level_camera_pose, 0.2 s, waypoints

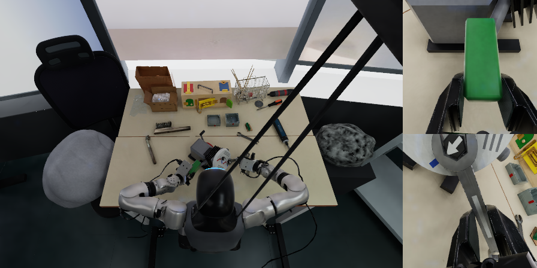R 181 976 453, -65 49 58, 7 -72 69, 14. L -59 984 392, 50 63 60, 77 0 -64, 30. Camera 1061, -1 85 53, 100 1 0
R545744363435549558507428569014 L485746348550563560577500436030

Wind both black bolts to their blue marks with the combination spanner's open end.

R545745362434548558516434573000 L485746348550563560577499436000
